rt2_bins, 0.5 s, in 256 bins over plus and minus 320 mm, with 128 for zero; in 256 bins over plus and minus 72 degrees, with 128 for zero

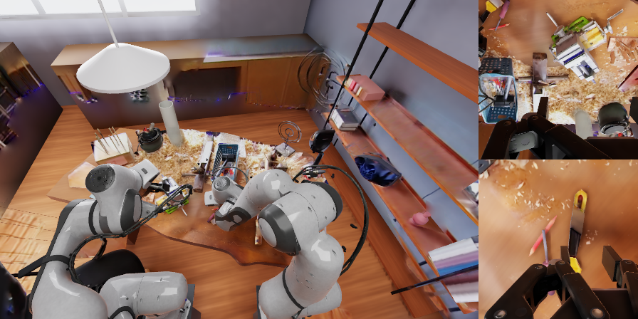R 419 19 82, 16 -1 -99, -63 -77 -9, 44. L 343 290 397, 47 0 -88, -1 100 0, 89. Camera -96 -28 1114, 64 -2 -76, 1 -100 3

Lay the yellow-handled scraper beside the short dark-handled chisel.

0 128 128 128 128 128 128 132 128 128 128 128 128 128 0
